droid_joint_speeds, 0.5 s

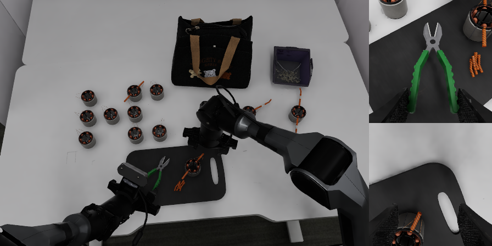R joints 38 124 -92 -1 62 62, 320 -24 64, 0 2 -100, -34 -94 -2, 62. L joints -35 84 -12 1 -20 -1, 221 154 60, 51 -38 -77, -56 -83 3, 48. Camera -3 56 897, 44 -2 -90, -7 -100 -1

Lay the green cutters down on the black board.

[-0.13, 0.01, -0.02, 0.01, 0.02, -0.47, 0.38, 0.05, 0.43, 0.06, -0.02, -0.56, 0.03, 0.54]
